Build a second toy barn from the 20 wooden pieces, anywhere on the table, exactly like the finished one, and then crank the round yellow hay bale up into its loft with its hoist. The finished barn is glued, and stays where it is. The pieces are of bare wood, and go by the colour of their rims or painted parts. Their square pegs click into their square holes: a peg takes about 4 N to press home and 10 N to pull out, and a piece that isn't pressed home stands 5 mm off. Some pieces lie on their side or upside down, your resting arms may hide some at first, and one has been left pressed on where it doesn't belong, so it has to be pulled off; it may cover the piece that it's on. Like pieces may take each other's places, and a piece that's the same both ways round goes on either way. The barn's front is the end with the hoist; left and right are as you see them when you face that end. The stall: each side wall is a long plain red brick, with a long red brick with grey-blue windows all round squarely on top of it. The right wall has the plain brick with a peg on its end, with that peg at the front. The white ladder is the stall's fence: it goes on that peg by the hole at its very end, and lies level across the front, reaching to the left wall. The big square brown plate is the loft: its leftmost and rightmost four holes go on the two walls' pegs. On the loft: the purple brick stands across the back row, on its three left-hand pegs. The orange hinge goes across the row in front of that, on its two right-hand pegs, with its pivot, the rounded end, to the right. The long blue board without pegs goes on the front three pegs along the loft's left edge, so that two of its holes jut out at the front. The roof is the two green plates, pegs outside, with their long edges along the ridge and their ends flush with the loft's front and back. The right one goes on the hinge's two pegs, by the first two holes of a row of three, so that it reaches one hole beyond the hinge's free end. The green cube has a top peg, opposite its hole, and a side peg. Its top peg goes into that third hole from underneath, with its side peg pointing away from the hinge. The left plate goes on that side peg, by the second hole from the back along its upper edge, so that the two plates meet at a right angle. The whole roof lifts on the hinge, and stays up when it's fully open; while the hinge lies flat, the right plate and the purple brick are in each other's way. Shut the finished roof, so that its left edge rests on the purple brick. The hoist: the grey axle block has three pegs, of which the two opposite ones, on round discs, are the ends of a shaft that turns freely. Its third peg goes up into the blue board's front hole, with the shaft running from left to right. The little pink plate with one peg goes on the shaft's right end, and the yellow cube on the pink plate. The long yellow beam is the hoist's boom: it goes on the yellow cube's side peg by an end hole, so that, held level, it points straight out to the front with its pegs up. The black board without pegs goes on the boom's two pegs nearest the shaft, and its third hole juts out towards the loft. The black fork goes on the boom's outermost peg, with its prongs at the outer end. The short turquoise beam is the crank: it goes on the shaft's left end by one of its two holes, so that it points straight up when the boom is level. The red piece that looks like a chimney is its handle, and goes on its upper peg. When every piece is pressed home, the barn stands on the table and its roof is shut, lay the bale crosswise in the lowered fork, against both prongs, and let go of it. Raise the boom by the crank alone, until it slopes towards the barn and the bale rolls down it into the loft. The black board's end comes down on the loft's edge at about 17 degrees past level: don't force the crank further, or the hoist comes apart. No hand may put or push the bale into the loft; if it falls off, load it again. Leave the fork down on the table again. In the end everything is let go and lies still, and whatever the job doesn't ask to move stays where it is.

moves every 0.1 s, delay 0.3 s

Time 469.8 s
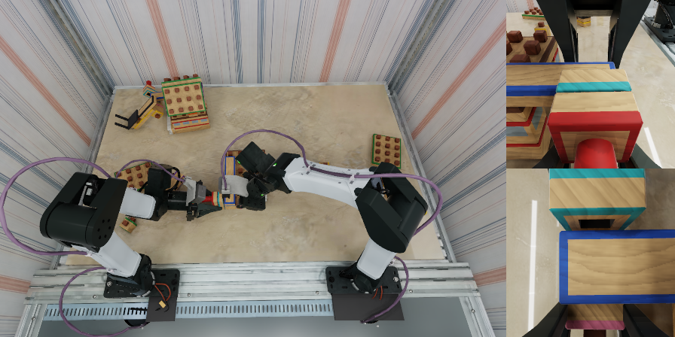C559 R491693335452587501498498600030 L479693334597524502503500400031

R501501500500500500512
R499500498
R497500497
R497500497
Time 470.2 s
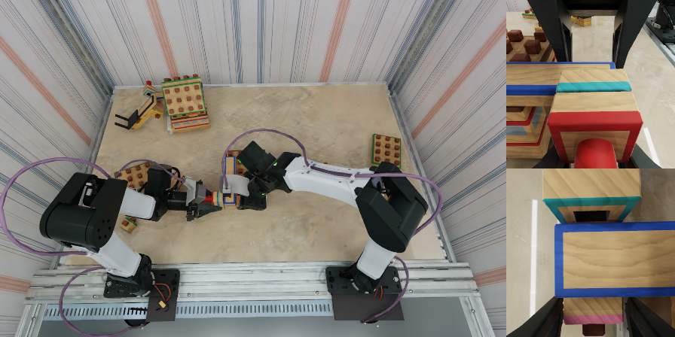C559 R492693335452588500499499600042 L479693334597524503503499400031

R505491497
R513483497501498500500
R515477498
R515471500502498501500
R511470503503498502500
R508471504503497502500
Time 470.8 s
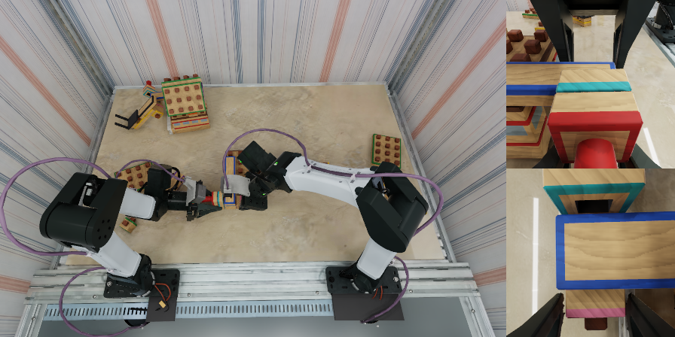C559 R494693334454589499500501600042 L479693334597524503503499400030

R509472506502496501500
R512471508501496500500
R517465512501495500500
R521461513500494499500
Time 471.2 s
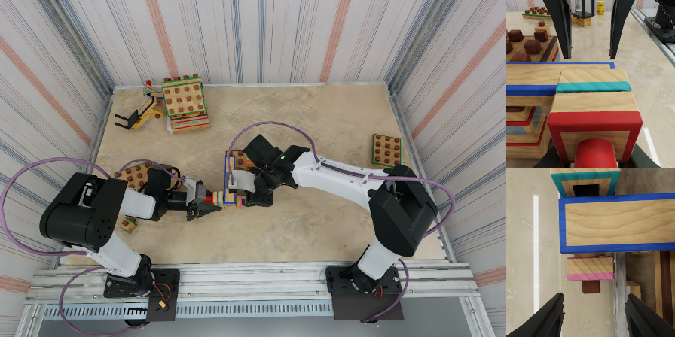C559 R497687336455589500500500600042 L479693334597524503503499400030

R528454516500494499517
R534449517500493498517
R537459516499493498509
R537470514499492498500
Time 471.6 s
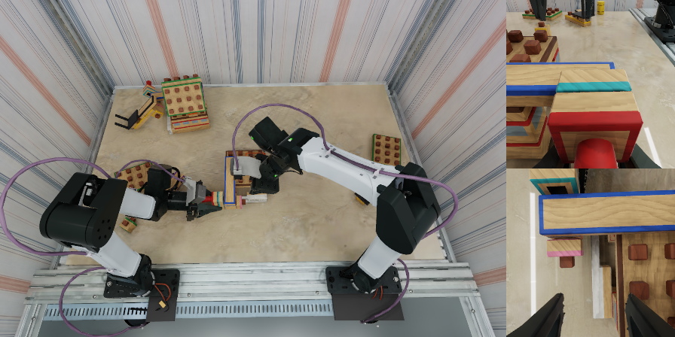C559 R501678343456590502500498600046 L479693334597524503503500400030

R535483511497492498500
R535493512497492498500
R535498514497493499500
R535501515498493500500
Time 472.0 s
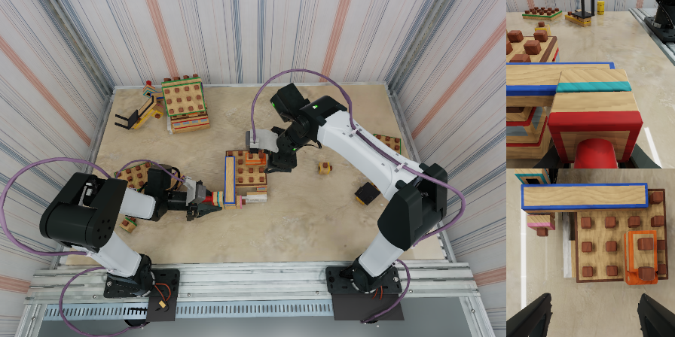C559 R512663353455589505500494600058 L479693334597524503503500400030

R522501508498493501500
R522500508498493501500
R525500509498493502500
R532500513499494502500
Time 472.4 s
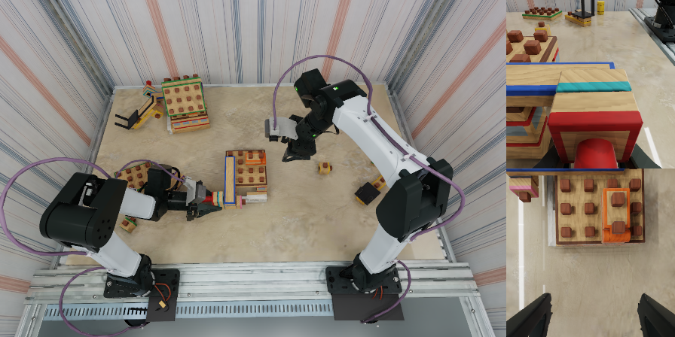C559 R524662360457590505499494600058 L479693334597524503503500400030

R525501508499495502500
R524504506499495502500
R524506507499494503500
R530508512499495503500
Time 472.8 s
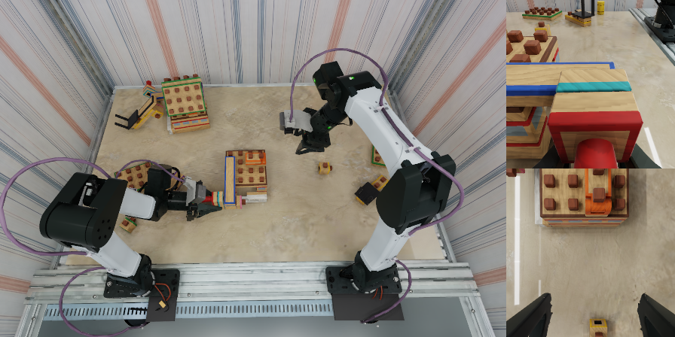C559 R536662367457590506499493600058 L479693334597524503503500400030

R525507510499497503500
R520514507499496503500
R518521505499495504500
R521530507499496504500
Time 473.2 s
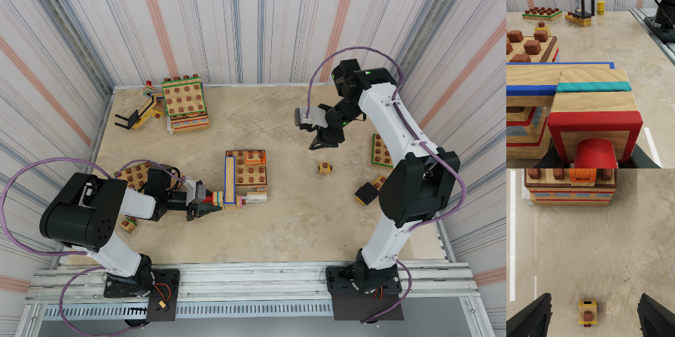C559 R546664372457590507500492600058 L479693334597524503503500400030

R518530506498497503500
R516534504499497503500
R513536503500496504500
R516541501499496504500
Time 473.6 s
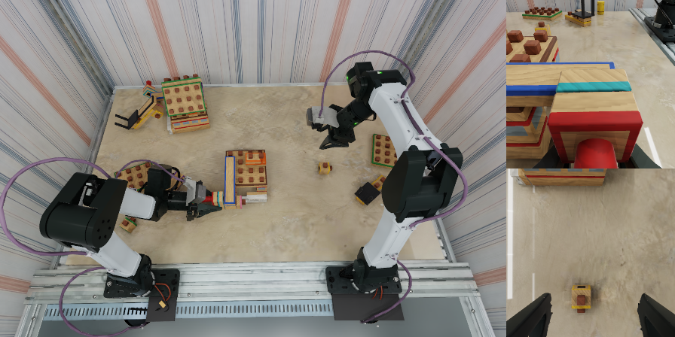C559 R553669374456590506500494600058 L479693334597524503503500400030

R514533503500497504500
R512530501500497504500
R508527497500497504500
R508527495499497505500
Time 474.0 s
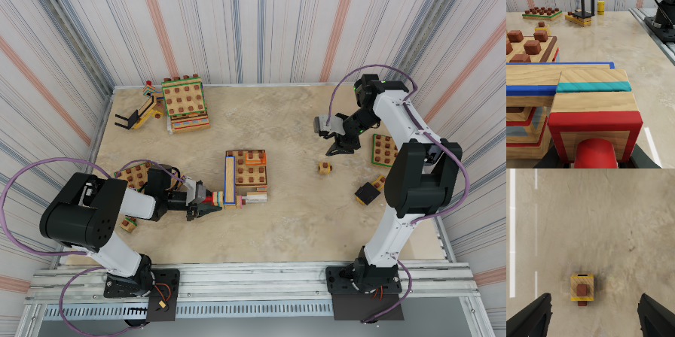C559 R559679374456590504500496600058 L479693334597524503503500400030

R507526495499498504500
R505523496499498504500
R503519495499498504500
R501516494498498504500
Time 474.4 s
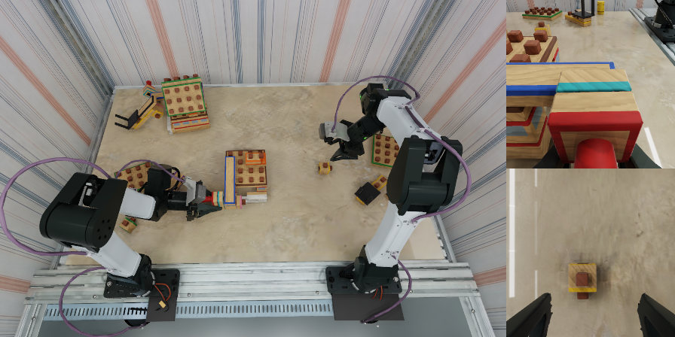C559 R563685373455589503500496600058 L479693334597524503503500400030

R501516493498498504500
R500516492497499504500
R500516492497499504500
R501515492497499504500
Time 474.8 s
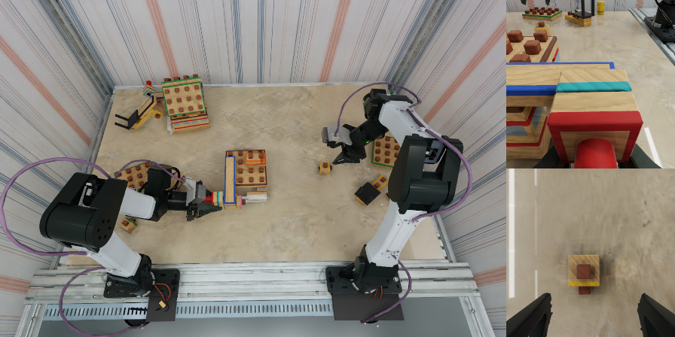C559 R565689373454589503500497600058 L479693334597524503503500400030

R500513493497499504500
R498511494497498504500
R496509494498498504500
R496508494498498504500
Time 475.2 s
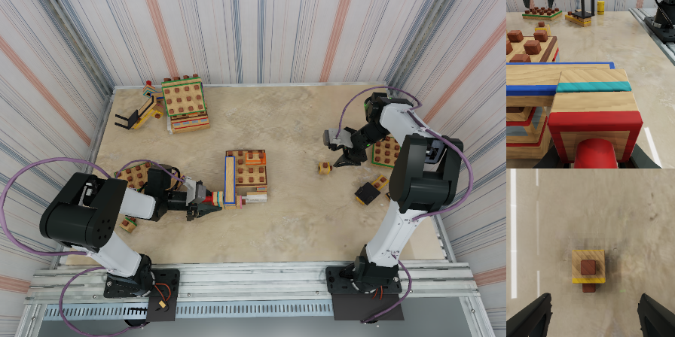C559 R567691371454589502502498600058 L479693334597524503503500400030

R496507494498498504500
R496507494498498504500
R497506495498498503500
R498505497
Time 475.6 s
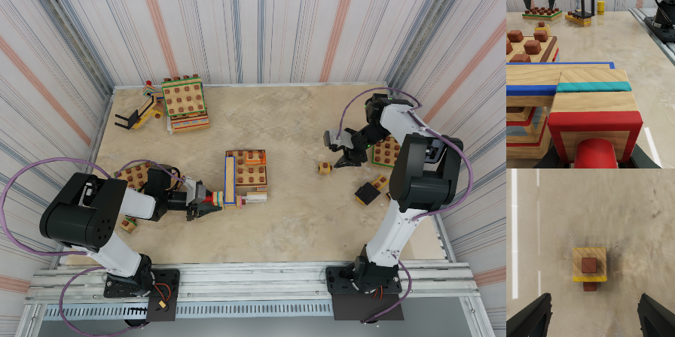C559 R566691371453588502501499600058 L479693334597524503503500400030

R499502499
hold
hold
hold
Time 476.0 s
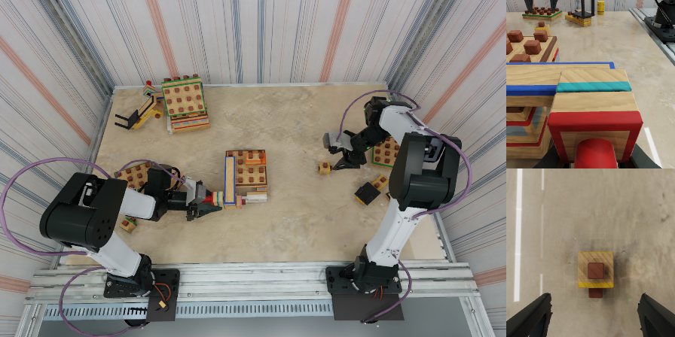C559 R566693370451587500499500600058 L479693334597524503503500400030

R497508503501501500500
R495516507503501500500
R495515507
R493516507
R492513507
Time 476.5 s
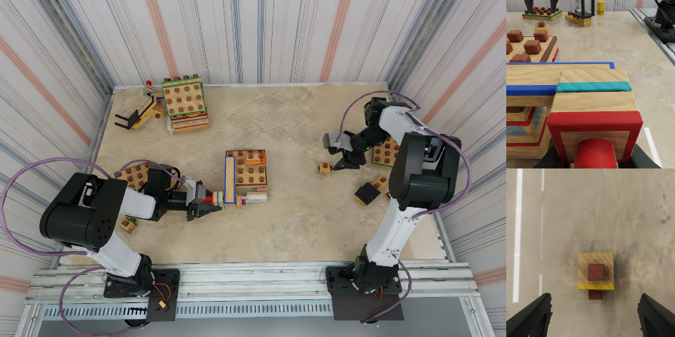C559 R565695370451587500499499600058 L479693334597524503503500400030

R491514504
R490512503
R490510503
R491508503500501500500
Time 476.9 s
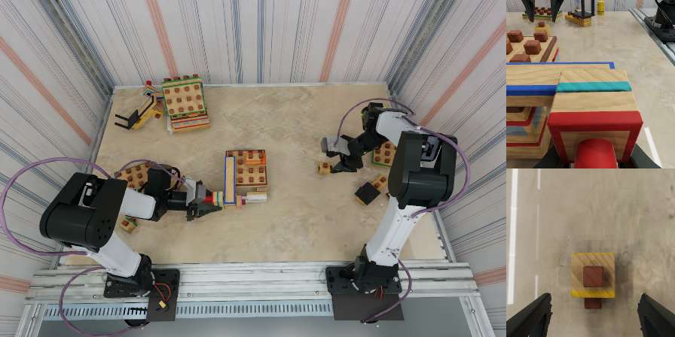C559 R565700371451587502499498600058 L479693334597524503503500400030

R492506503
R492506502
R491506500498501500500
R491506499
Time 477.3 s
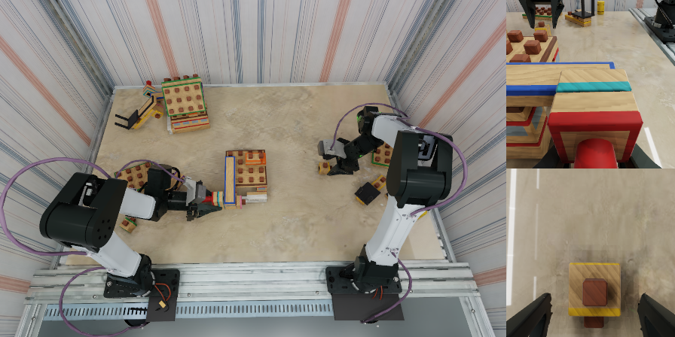C559 R563703371451587502499497600058 L479693334597524503503500400030

R493504500
R494502500
R495500501
R495500501
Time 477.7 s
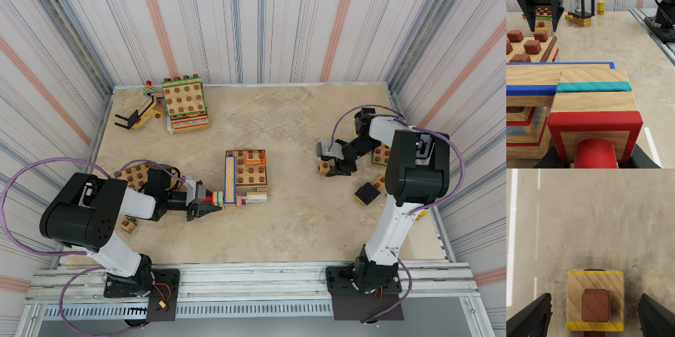C559 R562705370450587501498498600058 L479693334597524503503500400030

R495500501
R495500501
R496500500
R498500500
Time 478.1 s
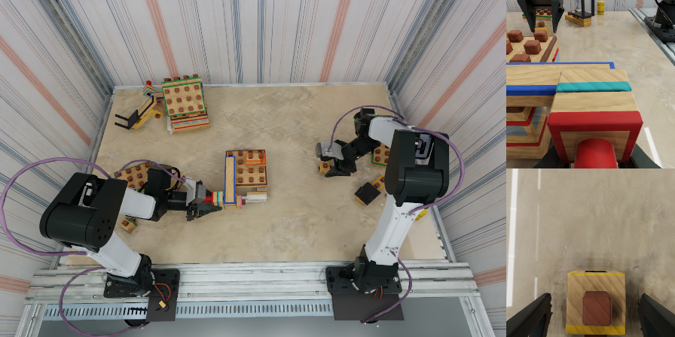C559 R562705370450587501499498600058 L479693334597524503503500400030

hold
hold
R500499500500500500460
R500499500500500500460
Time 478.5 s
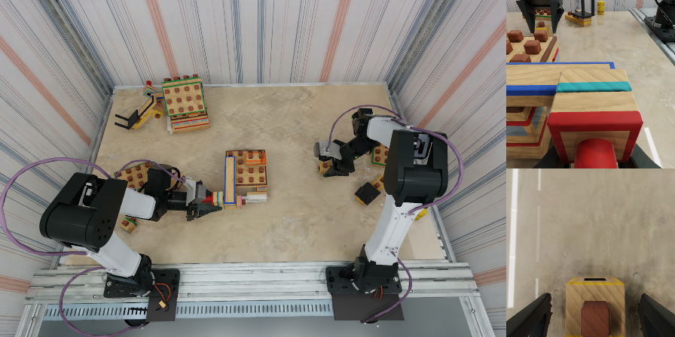C559 R561705370451587501500499600058 L479693334597524503503500400030

R500499500500500500460
R500499500500500500470
R500500500500499500470
R500499500500500500470
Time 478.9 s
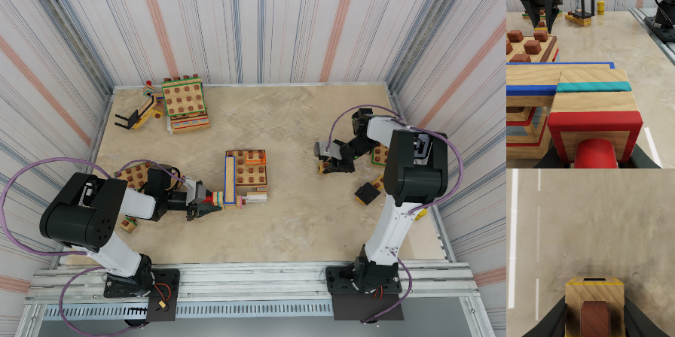C559 R561705370451587501500499600031 L479693334597524503503500400030

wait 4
R500492498
R500484496498500500490
R498480497499501500490
R496476498
R490473500500501498490
R485470502
R477465500501502497490
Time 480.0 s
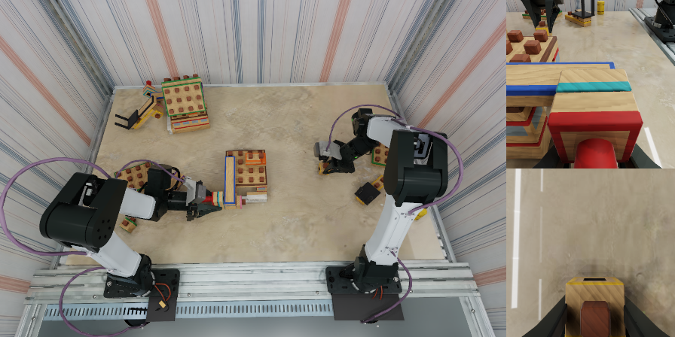C559 R560705369450587498500502600031 L479693334597524503503500400030

R474462498501503496490
R465456494501503495490
R460452491501504494490
R456449485502504494490
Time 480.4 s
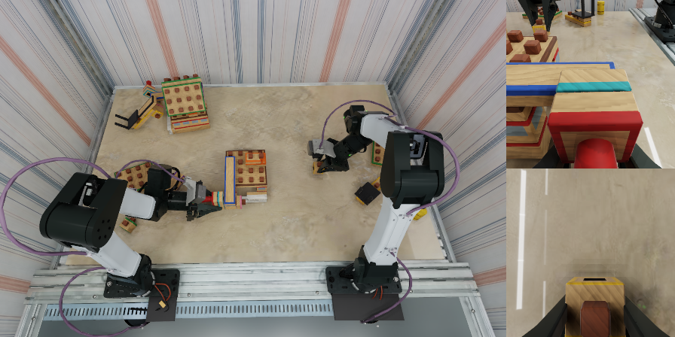C559 R552700369451587496499504600031 L479693334597524503503500400030

R456448482502504494490
R458448478503505495490
R460448476503506495490
R463449471503506496490
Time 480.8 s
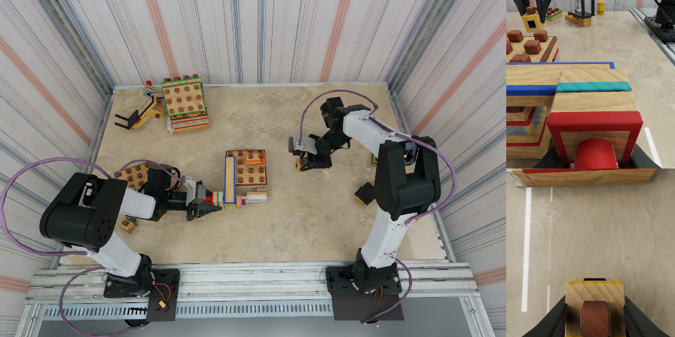C559 R535689364453588495497504600031 L479693334597524503503500400030

R465448469504506497490
R467448468505507499490
R468447467506507500490
R470456472507506502490
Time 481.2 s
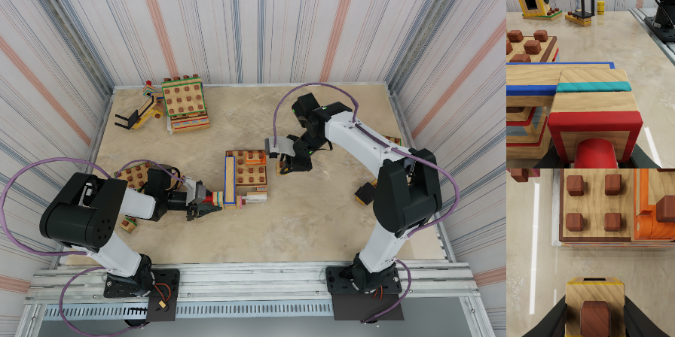C559 R521679355454589494496504600031 L479693334597524503503500400030

R471465477509506504490
R476474485509506505490
R484495498510505505490
R489513510511504505490
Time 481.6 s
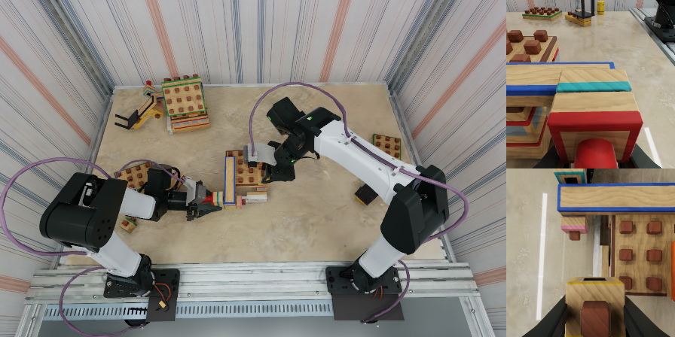C559 R506668340453588494495504600031 L479693334597524503503500400030

R491527517511503505490
R492528518512503505490
R493528518512503505490
R495527516511503504490
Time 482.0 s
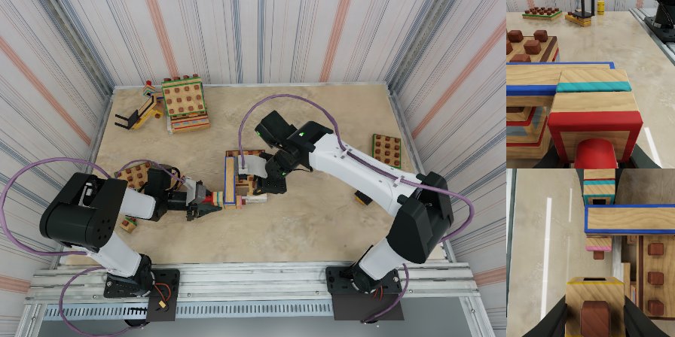C559 R503674335453588494496505600031 L479693334597524503503500400030

R494518516511502504490
R495513515510502504490
R496511514509502503490
R498512512507502501490
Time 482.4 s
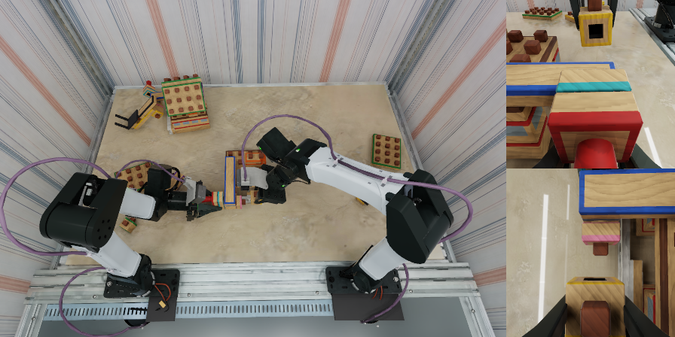C559 R504686334453588495496503600031 L479693334597524503503500400030

R499510511507502501490
R499508512507502501490
R497507510506502500490
R494505510506502500490
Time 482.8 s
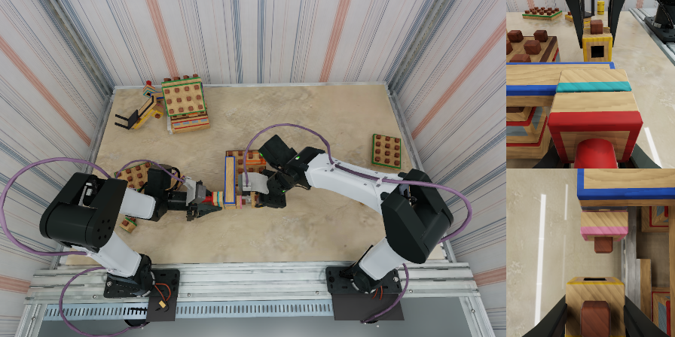C559 R504690334452587496496502600031 L479693334597524503503500400030

R493504510506503500490
R492503510506502500490
R491501511506502500490
R492500512506502500490
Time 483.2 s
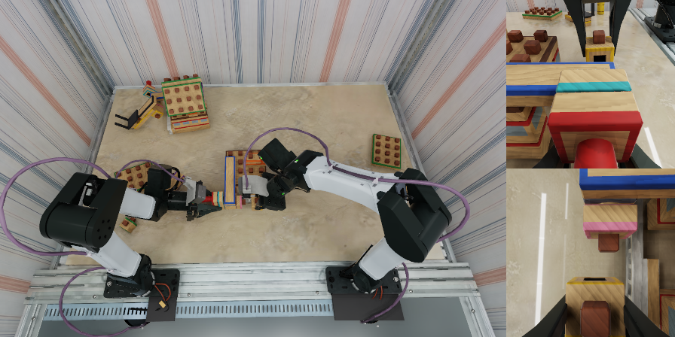C559 R504692333452588496496503600031 L479693334597524503503500400030

R493498513506502500490
R494496515507503501490
R494494516507503501490
R494494516508502501490
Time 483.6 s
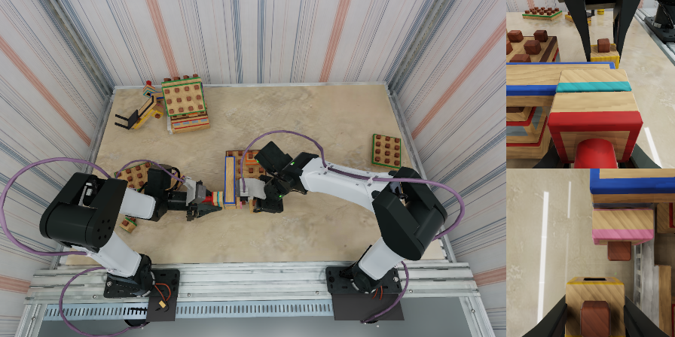C559 R503694331453588494495504600031 L479693334597524503503500400030

R494494516508502502490
R494494514507502502490
R495494512505501502490
R496495508503501501490
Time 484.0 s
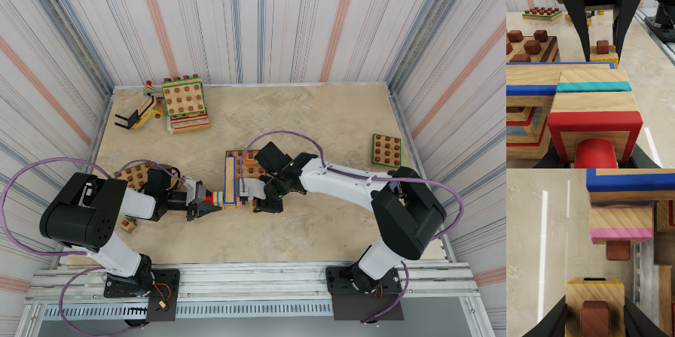C559 R503694332454589496496503600031 L479693334597524503503500400030

R498496505
hold
hold
hold
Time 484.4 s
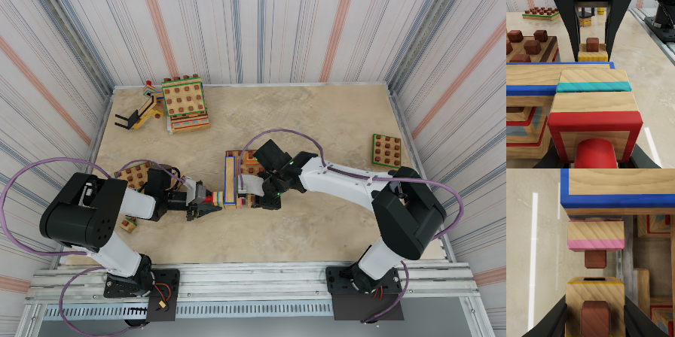C559 R501693335452588501498498600031 L479693334597524503503500400030

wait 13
R499501498
R497501498499499500490
R497501498
R498500499
R498498499
R498498499
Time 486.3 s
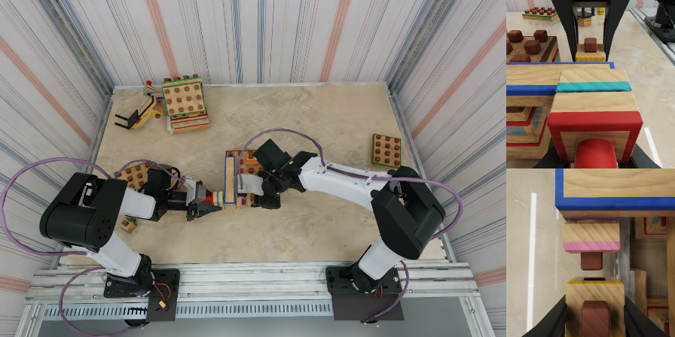C559 R501693335453588500498498600031 L479693334597524503503500400030

R498497499
R497497499
R498498499
R499499498
R499500497
R499500497
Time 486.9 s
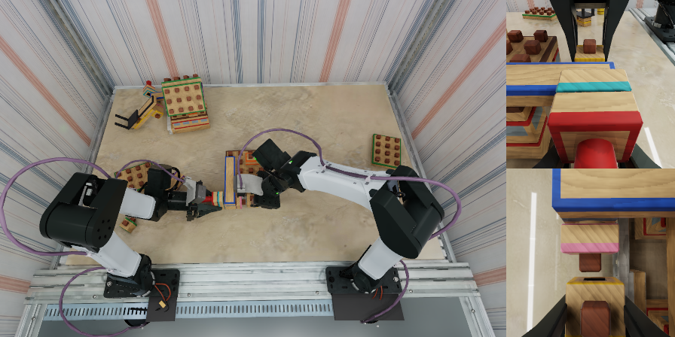C559 R501693336453588501498498600031 L479693334597524503503500400030

R499500498
hold
hold
hold
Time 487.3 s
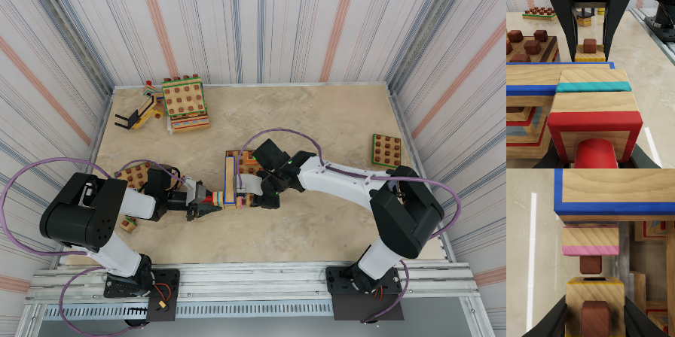C559 R500693335453588500497498600031 L479693334597524503503500400030

R500500498
R500501497499499500490
R500501498
hold
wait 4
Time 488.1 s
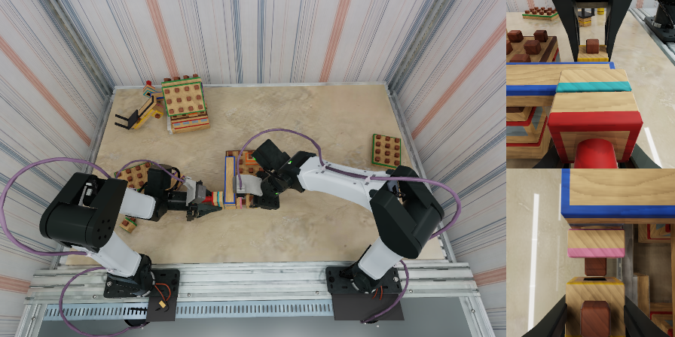C559 R500693335452588499497499600031 L479693334597524503503500400030

R500501500500500499490
R498500500
R497499501
R496499501
R497500501
R498500500
R498500500
R498500500
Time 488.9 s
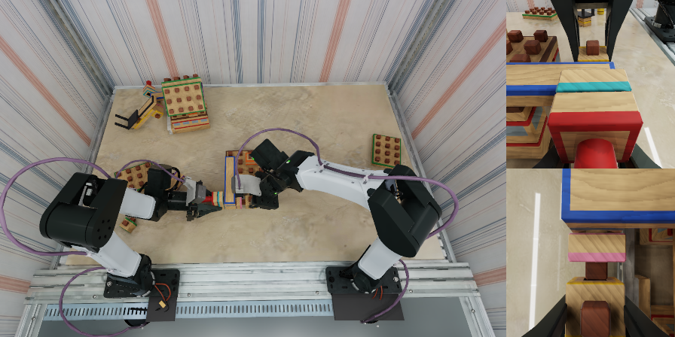C559 R500693335453588498496500600031 L479693334597524503503500400030

R498500500
R498500500
R498499500
hold
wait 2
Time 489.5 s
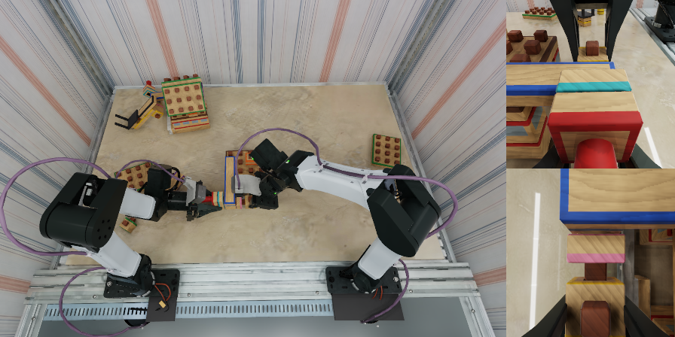C559 R499693335453588499497500600031 L479693334597524503503500400030

hold
R499500501501500501490
R498500501
R498499501
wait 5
R494497501501499503490 L501499499500501499490
R489494501501498505490 L502499499
R482489502502497508490 L503498498501502499490
R475484502503496511490 L503497498501502499490
R470479503503496514490 L504496498502503498490
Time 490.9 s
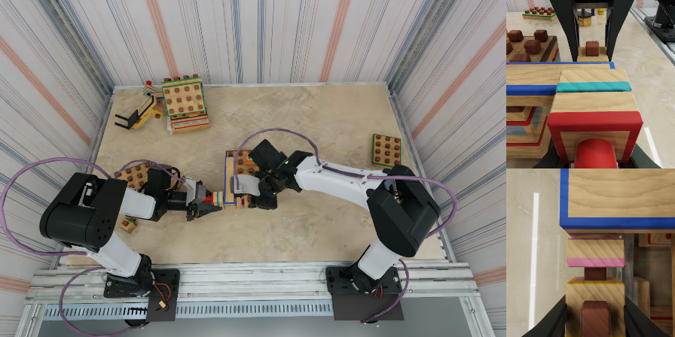C559 R499693335453588499497499600031 L479693334597524503503500400030

R463474503504494517490 L505495497502504498490
R452465503506492522490 L506493496503505497490
R442456503507490527490 L508491495503506496490
R443455503507490527490 L508491495503506496490
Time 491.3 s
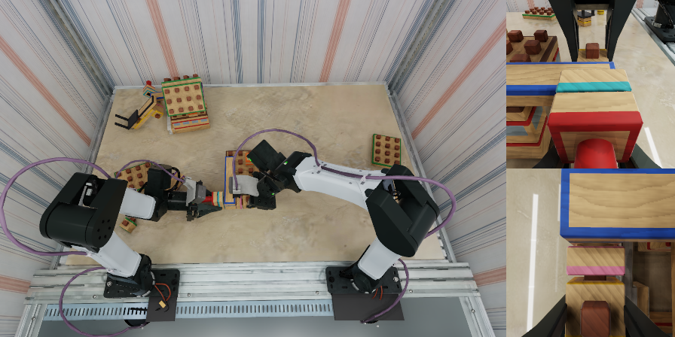C559 R497693335452588500496498600031 L479693334597524503503500400030

R444455504507490527490 L508491495503506496490
R444455504508490527490 L508491496503506496490
R444455504508490527490 L508491496504506496490
R444455504508490527490 L508491495504506496490
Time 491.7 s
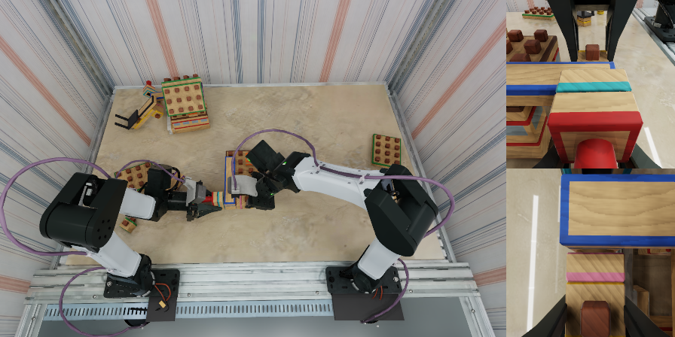C559 R497693335452588500497499600031 L479693334597524503503500400030

R444455504508490527490 L508491495503506496490
R444455504508490527490 L508491495503506496490
R453464504506492522490 L506493497503505497490
R462472504505494517490 L505494498502504498490
R472479503503496512490 L503496499502503498490
R480486503502497508490 L502497499501502499490
R481487502502497508490 L502497500
R487491501501498505490 L501498500501501499490
R493495501501499502490 L500499501501500499490
R497498500500500500490 L500500501500500500490
R500500500500500499490 L499501501
hold
R503501500499500498490 L499500501
R506503499499501497490 L498501501500499500490
R509504499499501496490 L497501501
R509504499499501496490 L496501501
R509504499499501496490 L496501501
R509504499499501496490 L497501501
R509504499499501496490 L497501501
R508504499499501496490 L496501501
R505502500499501497490 L498501501
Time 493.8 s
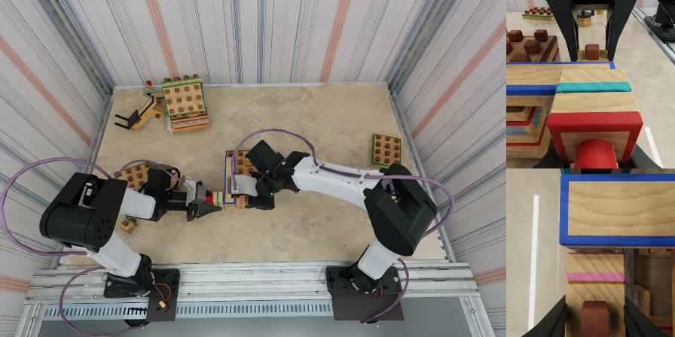C559 R497693335452588499497499600031 L479693334597524503503500400030

R502501500500500498490 L499500501
R502501500
R502501500
R502501500
R502501500
R502501500
R502501500
R502501500
